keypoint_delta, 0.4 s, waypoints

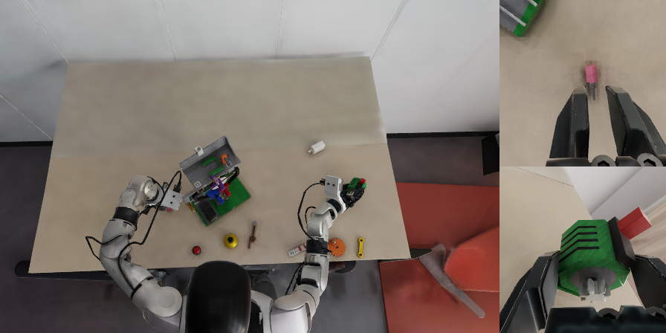R 345 1025 349, 73 30 62, 63 -66 -41, 52. L -262 1044 293, 18 98 -5, -30 0 -95, 15. Camera 1092, 1 92 38, 100 -1 0

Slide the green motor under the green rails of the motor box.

R443374525444455540409525581 L500500500499500496501500504
